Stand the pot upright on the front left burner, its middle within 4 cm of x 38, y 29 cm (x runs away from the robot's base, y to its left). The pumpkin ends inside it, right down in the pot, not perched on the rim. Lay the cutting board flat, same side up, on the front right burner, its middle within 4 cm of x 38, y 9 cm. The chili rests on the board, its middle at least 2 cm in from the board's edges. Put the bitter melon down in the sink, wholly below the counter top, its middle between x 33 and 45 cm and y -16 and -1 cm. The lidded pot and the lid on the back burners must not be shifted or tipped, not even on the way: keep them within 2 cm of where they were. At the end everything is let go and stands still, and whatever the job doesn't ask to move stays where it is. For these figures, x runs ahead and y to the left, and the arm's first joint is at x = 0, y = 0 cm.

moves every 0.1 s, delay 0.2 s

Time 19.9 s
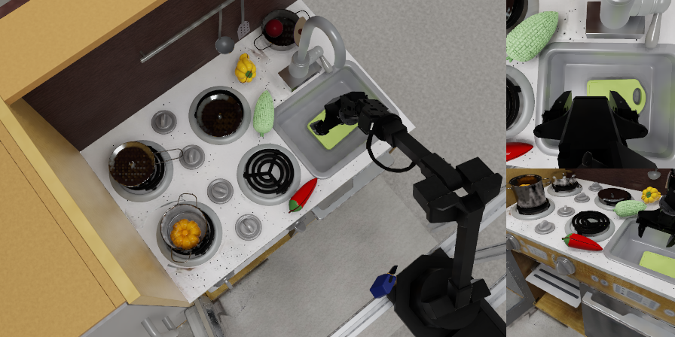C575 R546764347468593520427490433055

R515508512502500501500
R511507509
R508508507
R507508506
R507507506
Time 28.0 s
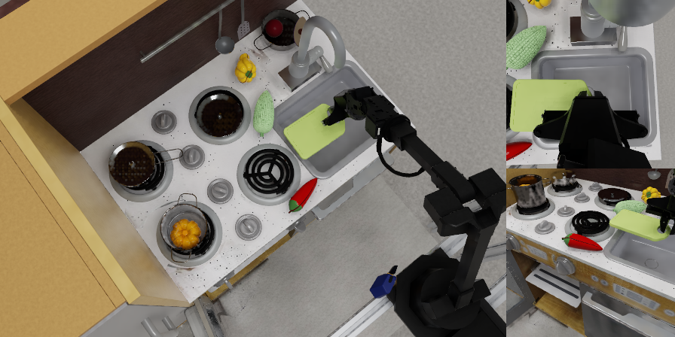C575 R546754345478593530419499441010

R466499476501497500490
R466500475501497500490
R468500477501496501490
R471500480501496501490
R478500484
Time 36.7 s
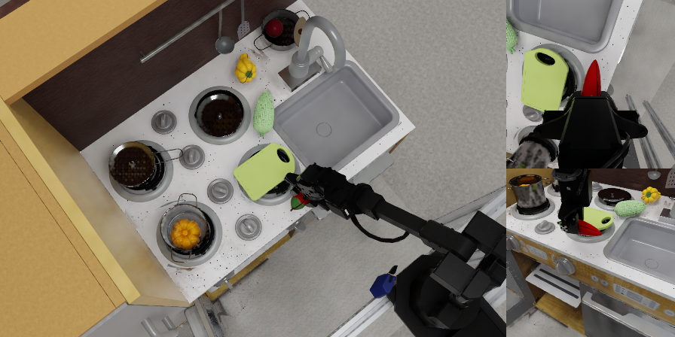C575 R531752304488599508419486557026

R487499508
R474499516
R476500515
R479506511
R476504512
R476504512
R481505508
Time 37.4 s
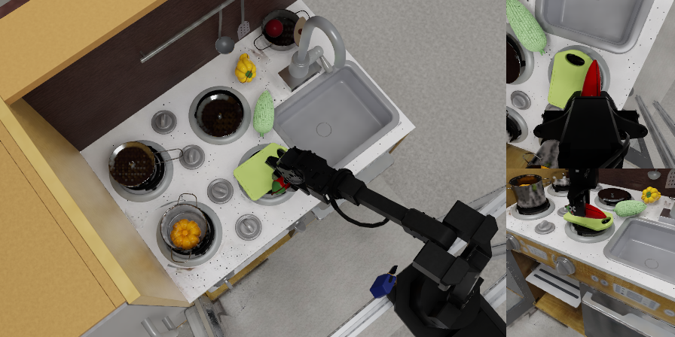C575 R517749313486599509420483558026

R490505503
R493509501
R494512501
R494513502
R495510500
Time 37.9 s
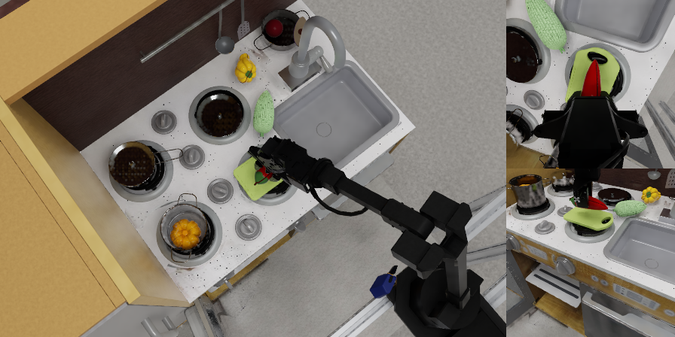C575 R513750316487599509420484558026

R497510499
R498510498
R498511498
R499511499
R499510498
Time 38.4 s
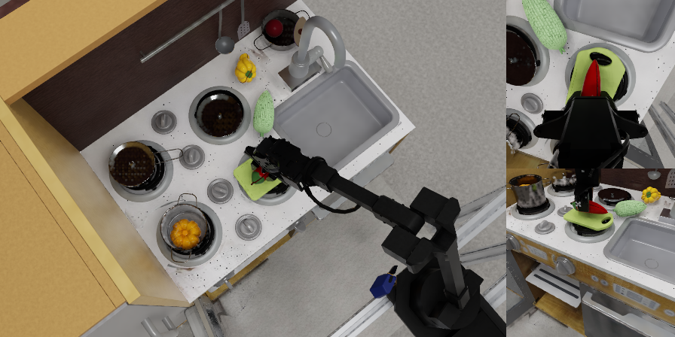C575 R512754317487599509420484558026

R500508498500499499516
R500505497500499499516
R500505497499500500513
R499504498
R500504498
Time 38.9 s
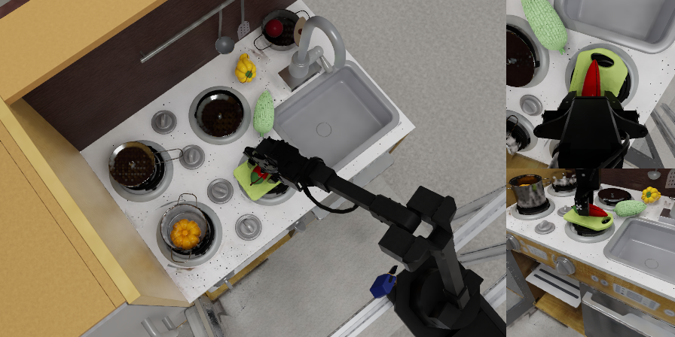C575 R511755317487599509420484558041

R500503498
R499502498
R500502499
R500502498
hold
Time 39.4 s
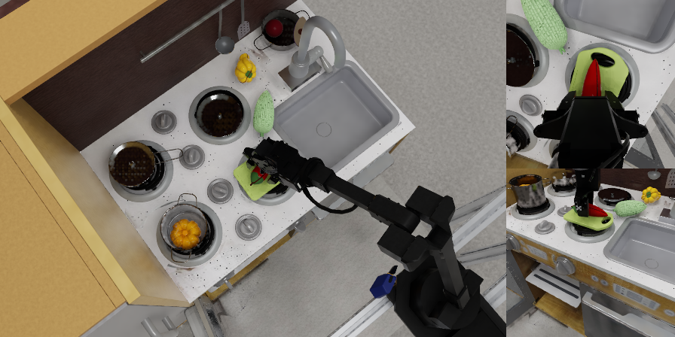C575 R511756317487599509420484558041

hold
hold
hold
R500482500496500494500
R501463501493500489500
R498469517496493493500
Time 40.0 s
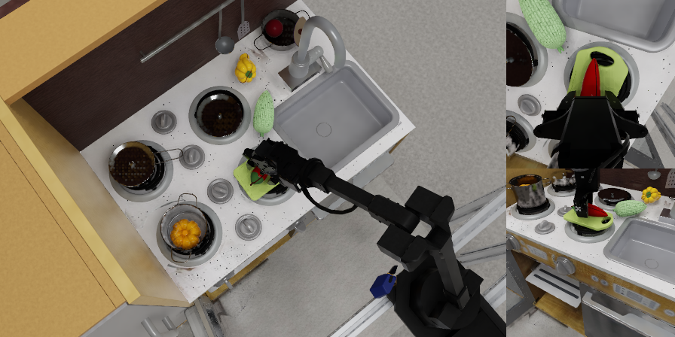C575 R513755315492600505419491558041

R499484530500487498500
R504500538500485499511
R508508542500486499511
R509507536501491499505
R509507533501492500500
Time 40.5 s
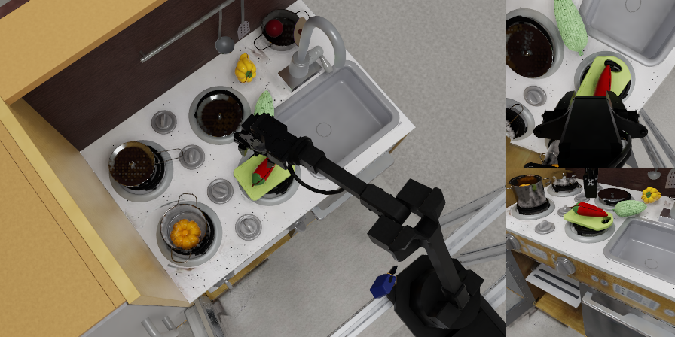C575 R510747326497600501408497538051

R508506532501489500500
R507506529501491500500
R507505523500495500500
R507504519500495499500
R505502517500495499500
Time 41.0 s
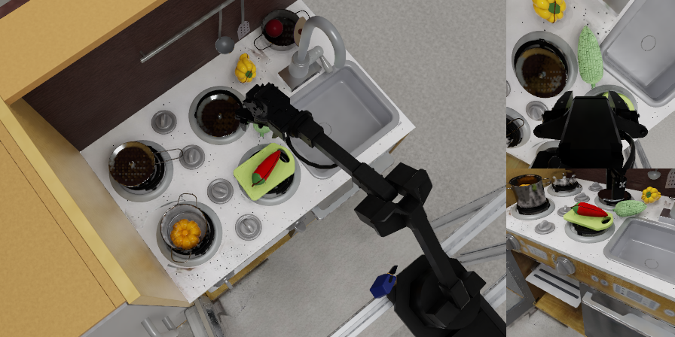C575 R511750338496600502403496522051

R505502515500496500500
R506502514501497500500
R506501513501497500500
R505500512500497500500
R505501511500497499500
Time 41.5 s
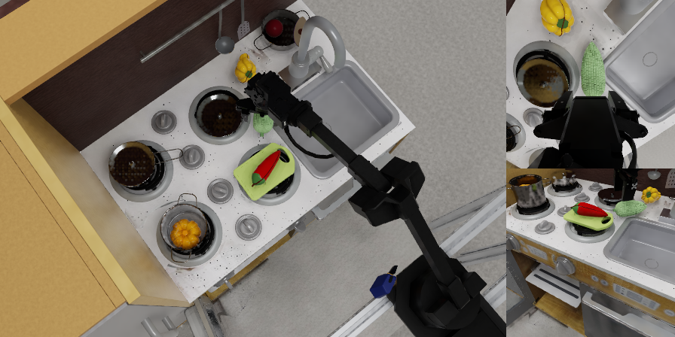C575 R511751343496600502401496514051

R505501512500497500500
R505501508
R505500505
R505499505
R504498504
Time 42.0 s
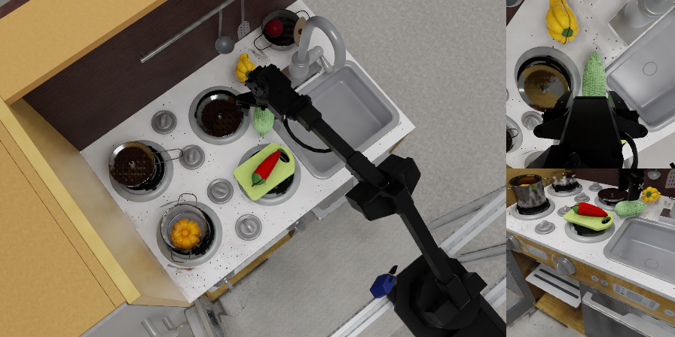C575 R512751346496600502401496510051

R504499503
R505498504
R504499503
R502499502
hold
hold
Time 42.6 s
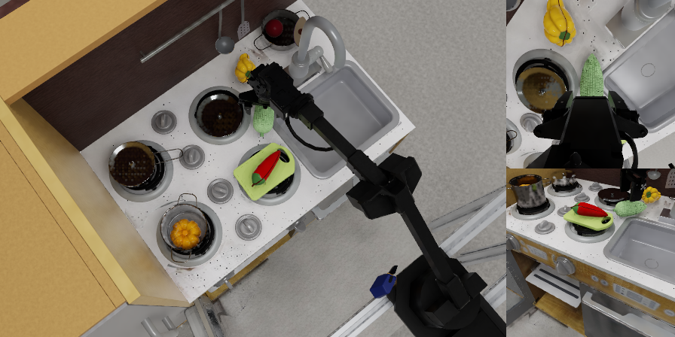C575 R513751347496600502401496510051

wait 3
R499508500
R499516501
R500520500499500499500
R501521500
R499519500
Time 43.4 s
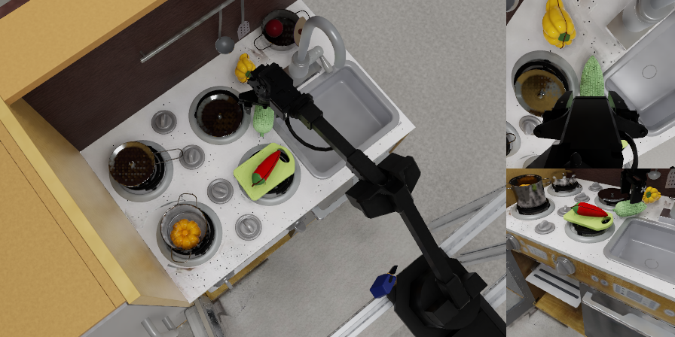C575 R512755347496600501401496510051

R500519500
R500513499499500499460
R501507498499500499460
R500503499500500499460
R500503498499500499460
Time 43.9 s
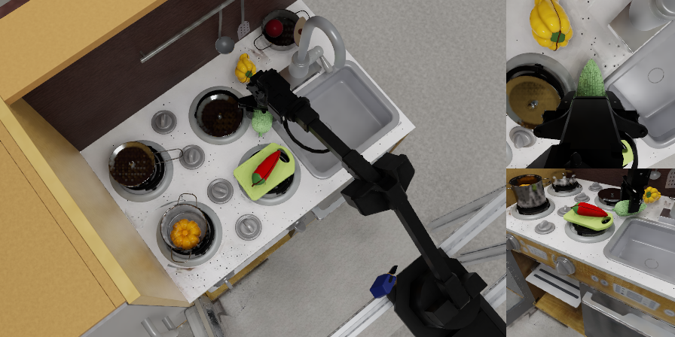C575 R512760348496600501401496510042

R500503499500500500460
R500494499
R500483499
R500478499
R500477500502500501490
R498480502503500502490
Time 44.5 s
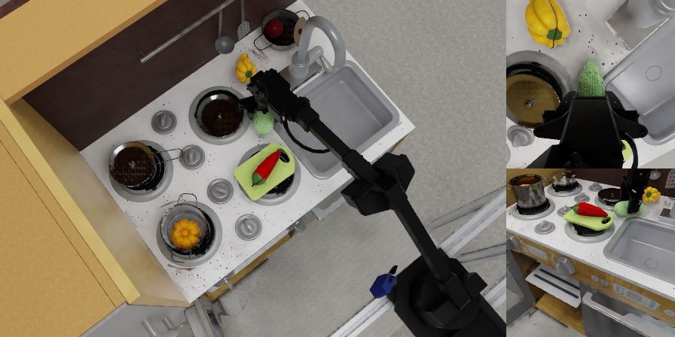C575 R513760346499600498401499510042

R498488501
R500495501
R500496500
R500495500
R500496500
R500498500
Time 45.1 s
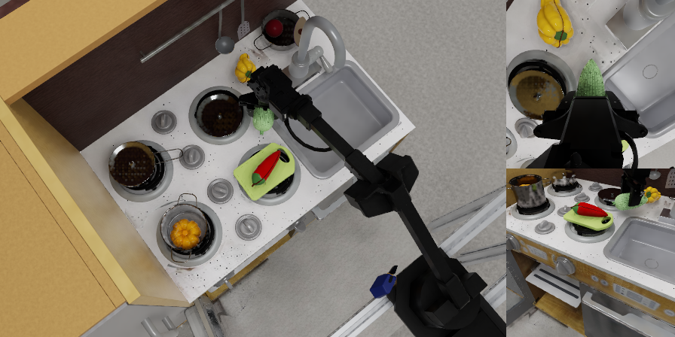C575 R513754347496600501401496510042

hold
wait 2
R514499495501502500490
R528499491502504499490
R529495492502503499490
R530494496503504500490
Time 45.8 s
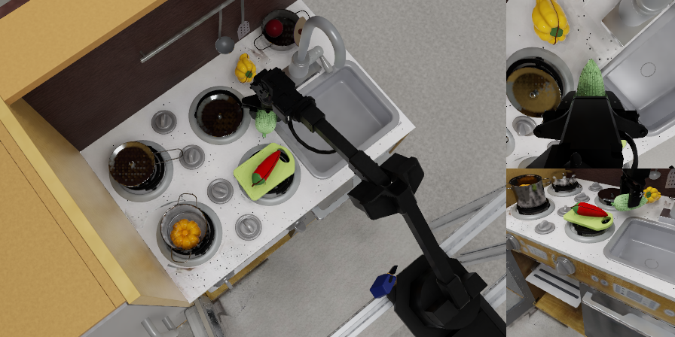C575 R519755344498600501401497512042

R534499496503505500490
R538501494503505499490
R526499498502503499490
R525502501503503499490
R530510501504504499490
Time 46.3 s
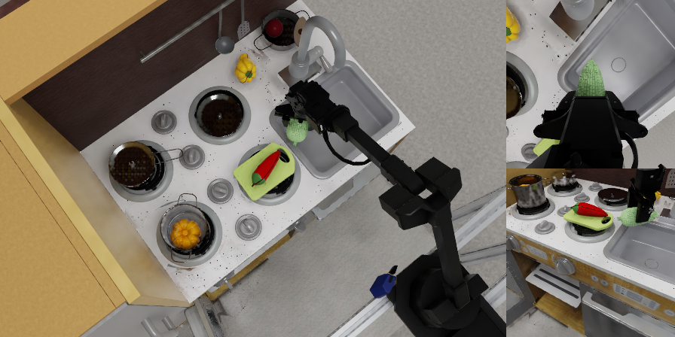C575 R532755342499600505402498519042

R536515499502505499490
R525508501502504500490
R514516502498502500490
R507527501495500501490
R506530500495500502490
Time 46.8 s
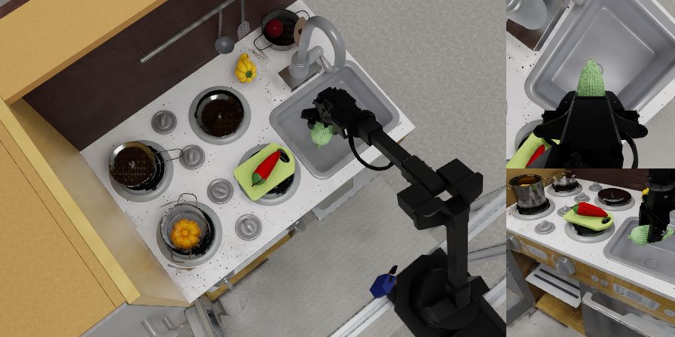C575 R543761342499600508403497523042

R506529499495501501490
R504522500496501500490
R502519500
R500517501498500501490
R500514500
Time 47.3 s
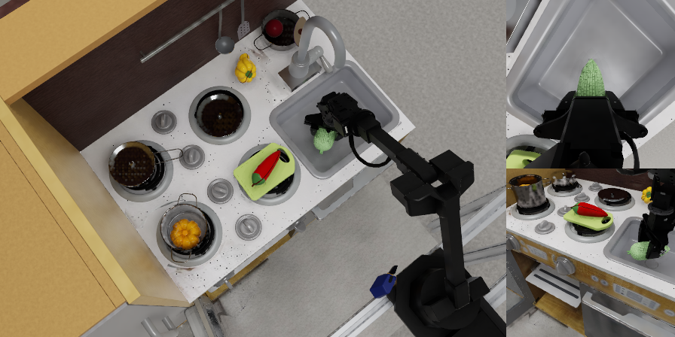C575 R545772341498600502403498523042

R501510501
R500508501
R499509502
R499510501
R500510501
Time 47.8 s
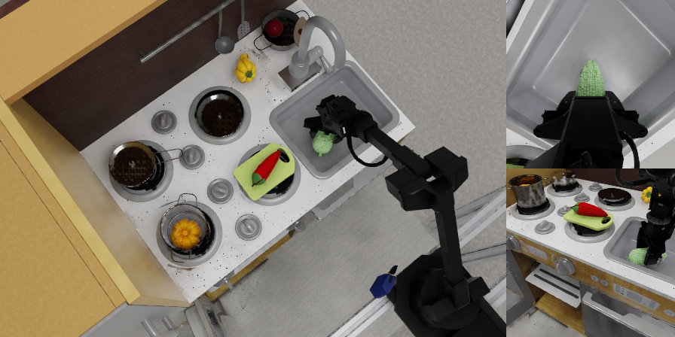C575 R545776341498600501403498523042

R500509501
R499506501500500500514
R499504501500500500512
R500505500499500500510
R500504501
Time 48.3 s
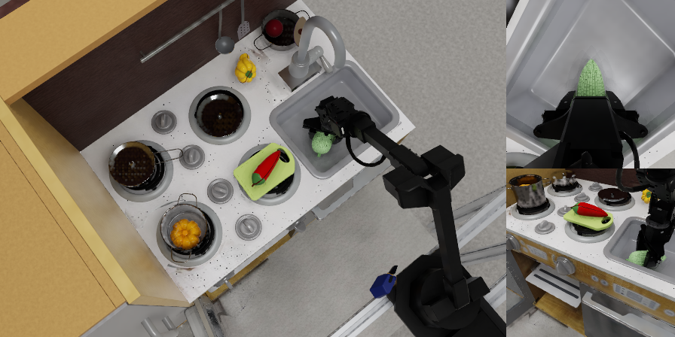C575 R545777341498600501403498523052

R499502501
R500502500
hold
hold
hold
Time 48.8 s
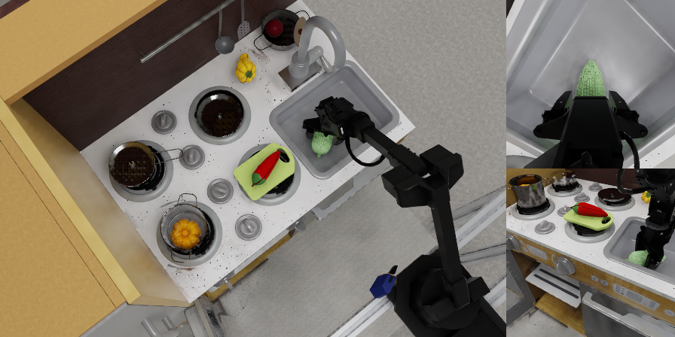C575 R545778341498600500403498524053

hold
hold
R500481500
R500463499
R503450491
R505442486502500500500
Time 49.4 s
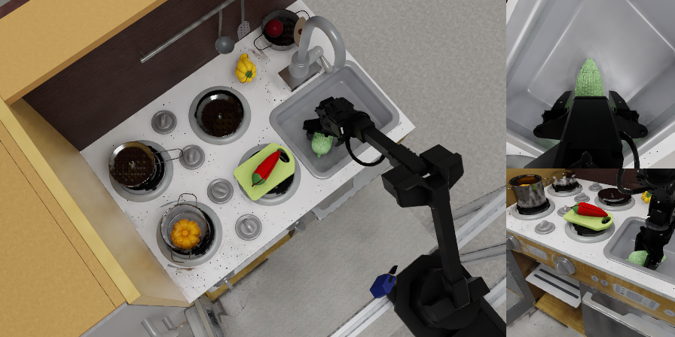C575 R545774341499600498403499524053

R507448482
R506456482502500499500
R504474488
R500489495
R500497498
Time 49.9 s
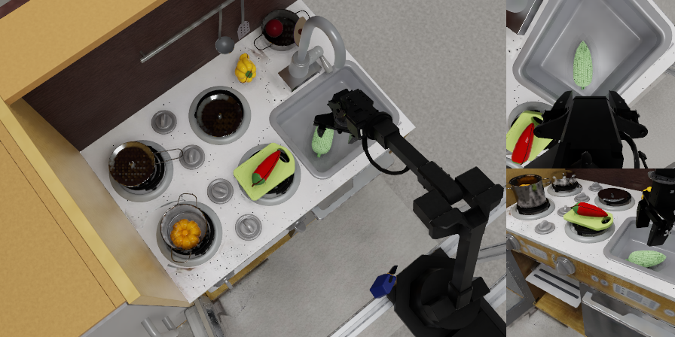C575 R548752335498600500403498523053

R501499498
R501499497
R501499498
hold
hold
hold
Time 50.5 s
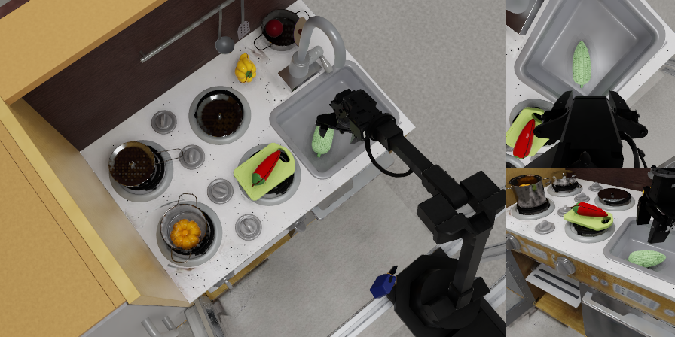C575 R549752334499600500403499523053

hold
hold
hold
hold
hold
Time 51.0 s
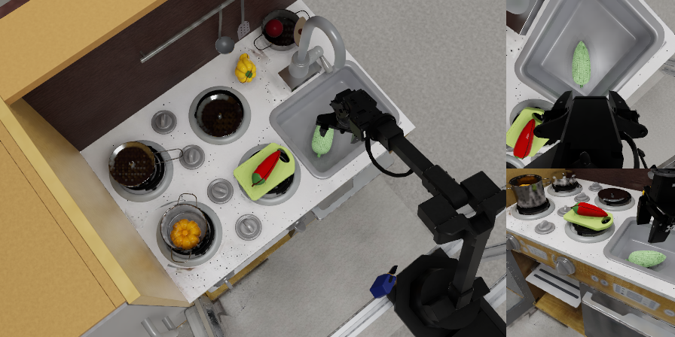C575 R549752334499600500403499524053

hold
hold
hold
hold
hold
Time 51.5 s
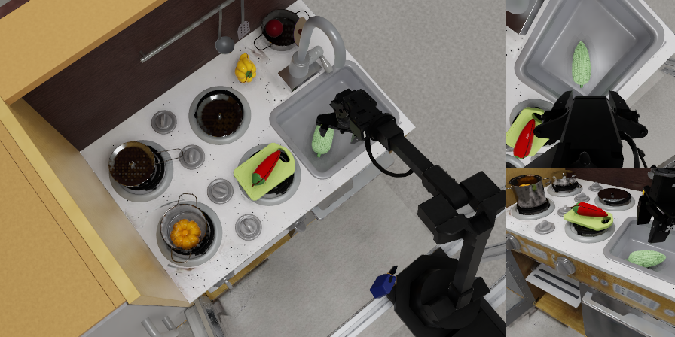C575 R549752334499600500403499524053

hold
hold
hold
hold
hold
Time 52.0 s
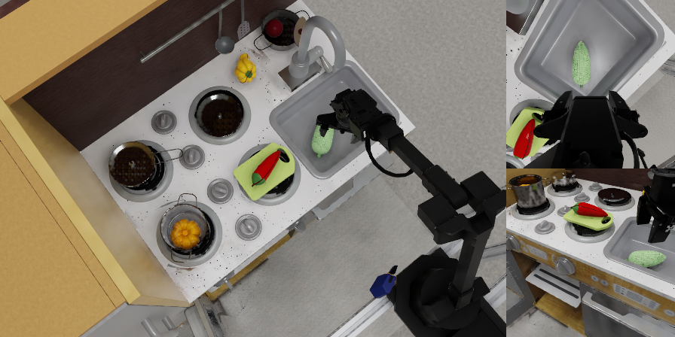C575 R549752334499600500403499524053

done
